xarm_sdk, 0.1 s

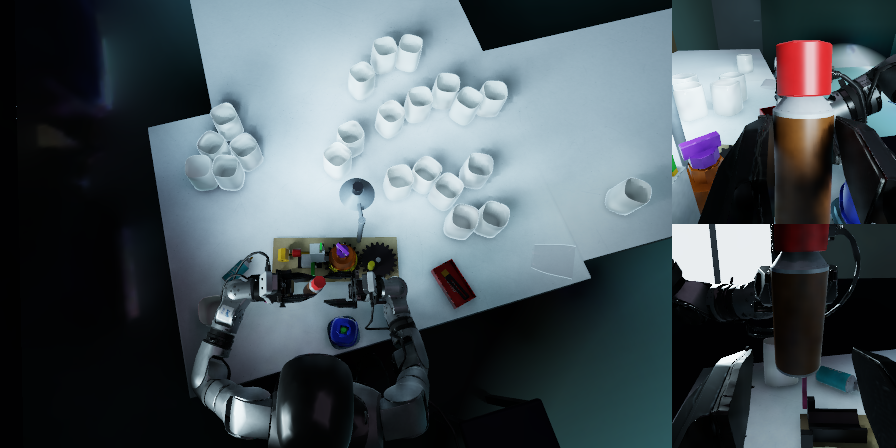R 261 1 145, -4 95 30, 100 5 -2, 53. L 260 38 189, 6 -99 9, -100 -6 1, 34. Camera 77 -22 1150, 33 0 -94, -1 -100 0
right.set_servo_cartesian([260.9, 0.7, 145.0, -4.6, -72.7, -83.0])
right.set_gripper_position(569)
left.set_servo_cartesian([259.8, 37.9, 189.4, 5.8, -84.7, 87.8])
left.set_gripper_position(360)

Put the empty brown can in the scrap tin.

right.set_servo_cartesian([261.0, 10.6, 142.5, -3.0, -73.4, -84.2])
right.set_gripper_position(580)
left.set_servo_cartesian([259.7, 38.1, 189.5, 5.5, -84.8, 88.0])
left.set_gripper_position(0)
